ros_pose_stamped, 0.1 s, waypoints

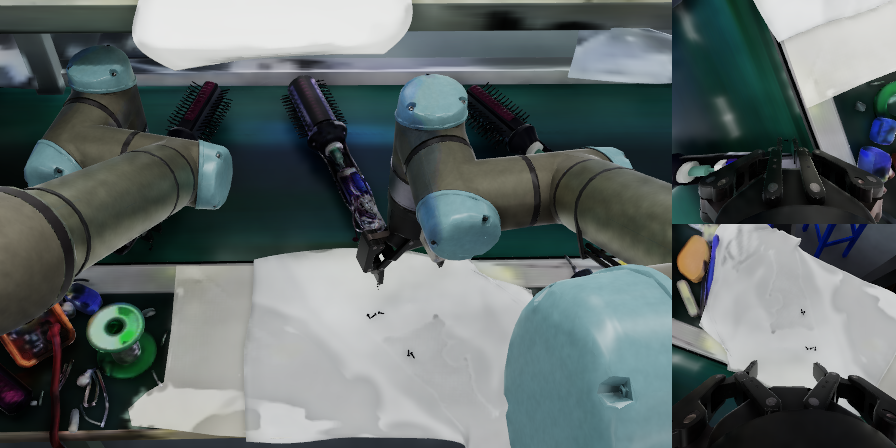R 556 -104 62, 0 0 -100, -35 94 0, 87. L 669 280 20, 0 0 -100, -93 37 0, 18. Camera -11 23 880, 62 -3 -78, -3 -100 1
right_pose: {position: {x: 0.5563, y: -0.1037, z: 0.0624}, orientation: {x: 0.177, y: -0.984, z: -0.002, w: 0.001}}
right_gripper: {position: 0.0874}
left_pose: {position: {x: 0.6686, y: 0.2801, z: 0.0202}, orientation: {x: 0.560, y: -0.829, z: -0.002, w: 0.001}}
left_gripper: {position: 0.0179}

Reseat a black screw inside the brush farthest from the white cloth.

right_pose: {position: {x: 0.5563, y: -0.1037, z: 0.0625}, orientation: {x: 0.180, y: -0.984, z: -0.002, w: 0.001}}
left_pose: {position: {x: 0.6679, y: 0.2791, z: 0.0155}, orientation: {x: 0.561, y: -0.828, z: -0.001, w: 0.001}}
left_gripper: {position: 0.0181}
